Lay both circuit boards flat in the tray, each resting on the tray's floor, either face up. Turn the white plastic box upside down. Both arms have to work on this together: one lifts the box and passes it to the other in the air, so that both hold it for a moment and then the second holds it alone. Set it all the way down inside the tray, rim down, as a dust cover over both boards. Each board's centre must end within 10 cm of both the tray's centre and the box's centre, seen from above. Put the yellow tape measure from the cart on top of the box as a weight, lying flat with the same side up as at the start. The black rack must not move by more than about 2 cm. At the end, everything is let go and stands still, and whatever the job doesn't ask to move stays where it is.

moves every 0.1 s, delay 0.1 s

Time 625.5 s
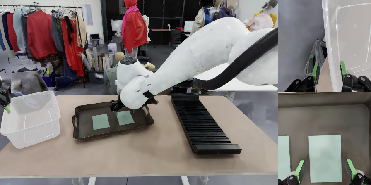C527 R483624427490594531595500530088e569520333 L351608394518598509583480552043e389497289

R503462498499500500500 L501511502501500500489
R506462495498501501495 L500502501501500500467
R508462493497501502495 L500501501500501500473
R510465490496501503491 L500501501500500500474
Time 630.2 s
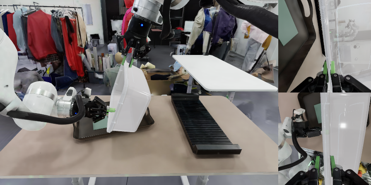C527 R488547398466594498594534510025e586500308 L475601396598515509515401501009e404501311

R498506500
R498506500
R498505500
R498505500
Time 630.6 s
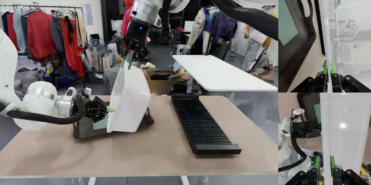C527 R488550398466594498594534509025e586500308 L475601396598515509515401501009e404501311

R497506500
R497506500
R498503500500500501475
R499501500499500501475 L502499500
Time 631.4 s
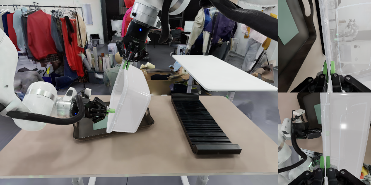C527 R487550398466594498593534509007e586500308 L475601396598515509515401501009e404501311

R500500500500500500493
hold
hold
hold
hold
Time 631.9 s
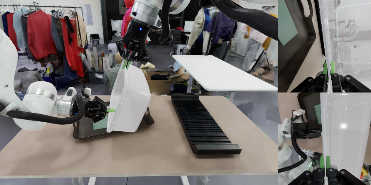C527 R487550398466594498593534509007e586500308 L475601396599515509515401501009e404501311

L500501500500500500532
L500501500500500500532
L500500501500500500531
L499502501500500501521
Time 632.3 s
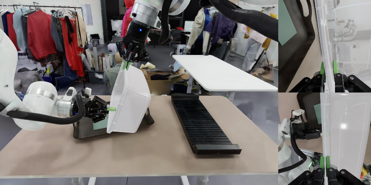C527 R487551398466594498594534509007e586500309 L475600396599514509514401501024e403501311

R499496500502495496494 L482501498499500501511
R499497500503489491493 L465499495
R496499500503485487493 L443491492500500500505
R495499502503484486493 L436487489500501500505
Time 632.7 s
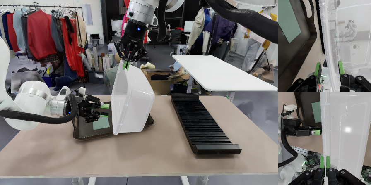C527 R487551397474597497594526520007e583502312 L465599396598515509515401501040e401501309

R497499502504483486493 L434484487500501500517
R497498501505483486493 L435483486500501500512
R497501501507483487493 L436483485499501500523
R496502501507483487493 L436483485499501500514
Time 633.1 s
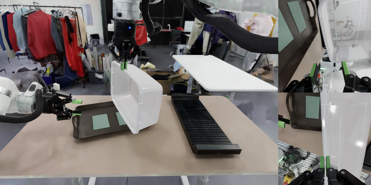C527 R485551398495600500589505545007e575508320 L437592391599514510514401501056e392499303

R497504502508483488494 L436483486500501501524
R497504502509484488493 L436483486500501501517
R497506502510484489493 L449485488499501500519
R497508501511483489493 L460490491499501500513
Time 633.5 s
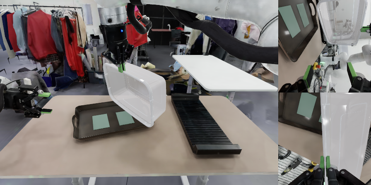C527 R484553398511599513574483566007e569511320 L411584386599514510514401501079e387498299

R497511502512483490493 L483498497
R498512501512483491493 L495501499
R498514501513483492494 L502503500
R498516502514483492493 L500503500
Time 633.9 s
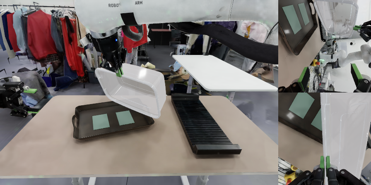C527 R482558399519593532551462577007e569508314 L404582385599514509514401501088e386499300

R498519501514482493494 L499502500
R497519501514483494494
R498520502515483496494
R498522502515483496493
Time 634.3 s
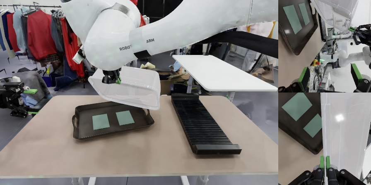C527 R480566399516582555526443578007e574503307 L404582385599514509514401501088e386499300

R498525502515483498493
R498525503515483499493
R497527502515482499493
R497527501516483499493
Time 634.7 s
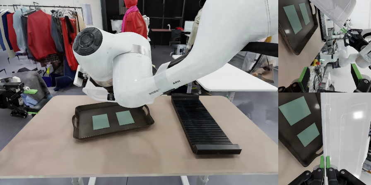C527 R477578399500566575501425566007e579500303 L404583385599514509514401501088e386499300

R496528502516483501493
R496529502515483502493
R496533502515486503493
R495535503516489504494
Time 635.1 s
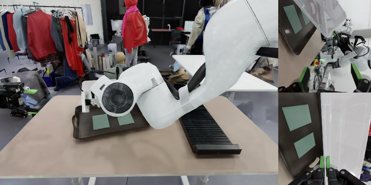C527 R476592399480548585489413547007e578501304 L404583385599514509514401501088e386499300

R493533502515493505494
R495529501514496505493
R497512501508498502493
R498501500503499501493
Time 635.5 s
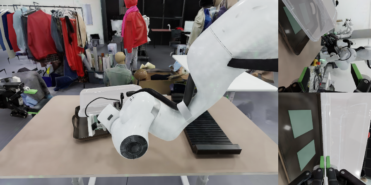C527 R474604399472533590490406531007e574504309 L404583385599514509514401501088e386499300

R500492502
R501497501
hold
R500499502
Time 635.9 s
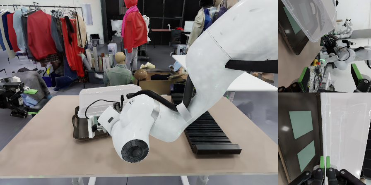C527 R474604399471532590491405530007e573504309 L404583385599514509514401501088e386499300

R500498501
hold
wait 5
R500510501
R500520501501500500493
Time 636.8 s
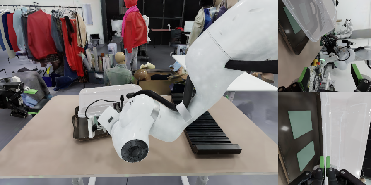C527 R474604399472531591491405530007e572505310 L404583385599514509514401501088e386499300

R499526501502500501494
R498522500503500501493
R498517500
R499517500
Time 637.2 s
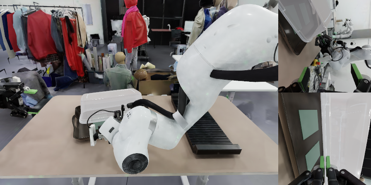C527 R474613399472529591491404527007e568508313 L404583385599514509514401501088e386499300

R500515499496500499493
R500515498491500498493
R501513498489500497493
R501512499489500497493
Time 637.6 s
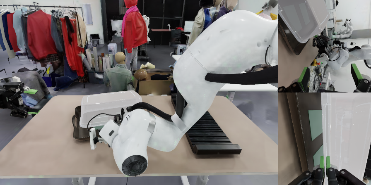C527 R474618399472536589489407534007e568509315 L404583385599514509514401501088e386499300

R502510498488500496514
R501507498486500495509
R501503498485500495509
R501501498486500496500
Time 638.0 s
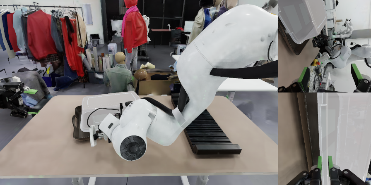C527 R475621398474551582484414548016e570508315 L404583385599514509514401501088e386499300

R503492489492500498500
R506482482
R515478468497498496506
R523481461494496492506
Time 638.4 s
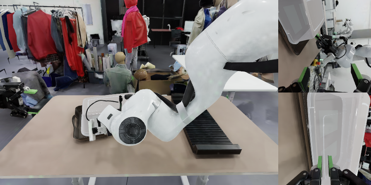C527 R476616393475559577481419556017e575505311 L404583385599514509514401501088e386499300

R534491455490492486516
R540500452487488482512
R543505451486488481523
R525501472492493490513
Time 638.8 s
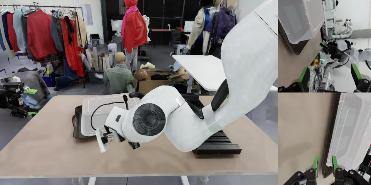C527 R490613374480574565457434562034e586497296 L404583385599514509514401501088e386499300

R523502471492494490512
R514504480493494492500
R525501468491493489512
R518499478495494492512
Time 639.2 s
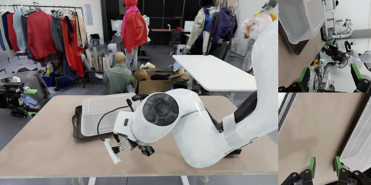C527 R499613363486583555441448563047e594495286 L404583385599514509514401501088e386499300

R528503467491493488511
R533502460488489484514
R543502447485488481513
R540505449486485483523
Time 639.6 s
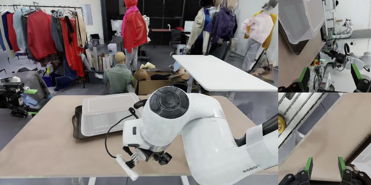C527 R512614348498591541424471559064e603495278 L404583385599514509514401501088e386499300

R537514455485484484514
R527530466484481490516
R519538473483479494510
R509553485483479501505
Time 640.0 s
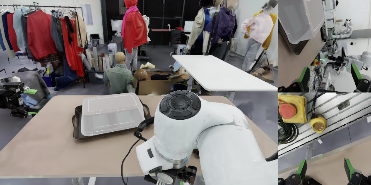C527 R526622330509597522408500538085e612495276 L404583385599514509514401501088e386499300

R500559493483479504500
R497550499486483505500
R497537500490488504500
R495514499495494503500
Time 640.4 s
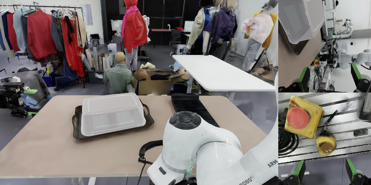C527 R528644327502600502401502511088e600495288 L404583385599514509514401501088e386499300

R498505499
R498499501
hold
hold
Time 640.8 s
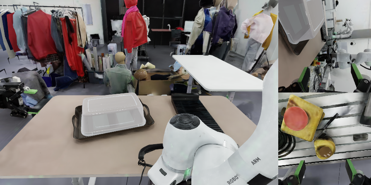C527 R528646326500600499400500508088e595495291 L404583385599514509514401501088e386499300

hold
R500514499500496500500
R500528497500491500500
R500539498500494500500
R498537500
R497522502
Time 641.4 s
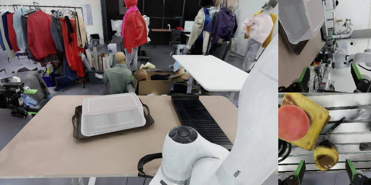C527 R528660326501600499400501500088e583498296 L404583385599514509514401501088e386499300

R498512500
R499502500500499501460
R500501500500499501460
R500501500500500500460
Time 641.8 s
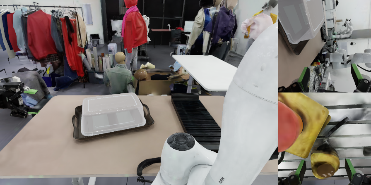C527 R528662326501600499400501499081e576500298 L404583385599514509514401501088e386499300

R500501500500500500460
R499485500500500500465
R500469500500501500471
R501443499500501500471
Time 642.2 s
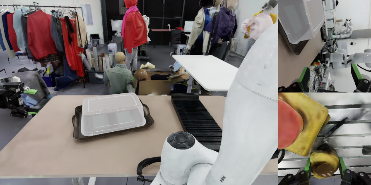C527 R527659326501600499400500499060e581499297 L404583385599514509514401501088e386499300

R503431498500500500471
R500428504
R497430510
R488437522500502499490
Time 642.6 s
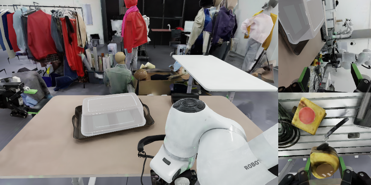C527 R527631327499600499400499499060e610495285 L404583385599514509514401501088e386499300

R482440530500503499490
R476451542500504499490
R473458548500504499490
R469466553500504499490
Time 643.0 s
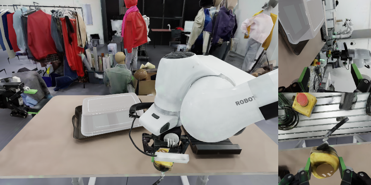C527 R519608341500600500400500504060e614495283 L404583385599514509514401501088e386499300

R467468554499504499490
R466472556499505499490
R466476558499505499490
R465483559500504500490
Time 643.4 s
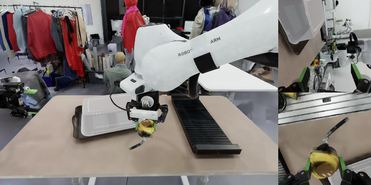C527 R506595364500600500401500511060e597495293 L404583385599514509514401501088e386499300

R465487560500504500490
R465493561499504500490
R464497561499504499490
R463499561499505499490
